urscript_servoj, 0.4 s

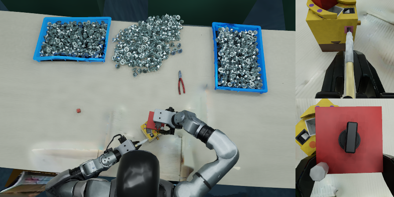R joints -99 -64 88 -10 63 35 36, 282 -60 111, 8 49 -87, 99 -15 1, 73. L joints -6 65 -33 -50 -42 26 5, 187 33 79, 51 -71 -49, -82 -58 -1, 10. Camera 42 -8 1158, 31 1 -95, 7 -100 1
servoj([-1.7319, -1.1219, 1.5368, -0.1731, 1.0942, 0.6022, 0.6228]) # right
rq_move(29) # right
servoj([-0.0989, 1.1333, -0.5786, -0.8748, -0.7355, 0.4564, 0.0957]) # left
rq_move(223) # left

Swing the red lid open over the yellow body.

servoj([-1.6858, -1.1825, 1.4511, -0.2920, 1.4703, 0.7848, 0.1796]) # right
rq_move(157) # right
servoj([-0.0989, 1.1333, -0.5782, -0.8758, -0.7356, 0.4550, 0.0949]) # left
rq_move(255) # left
